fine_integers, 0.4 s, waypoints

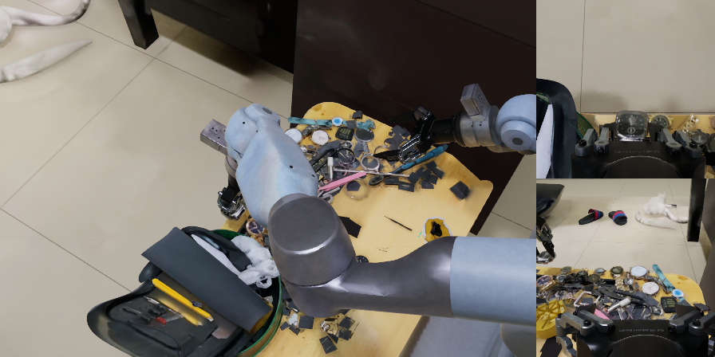R 423 -187 132, 81 16 -57, 17 -98 -4, 103. L 617 91 59, 21 0 -98, 2 -100 0, 44. Camera 181 600 1149, 31 -46 -83, -83 -56 0
42335,-18670,13201,-26761,-2016,-13991,10340,61726,9096,5930,-31233,-358,-3286,4376

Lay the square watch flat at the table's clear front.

42335,-18670,13201,-26761,-2016,-13991,10340,47653,1836,7059,-31289,2158,-3267,0
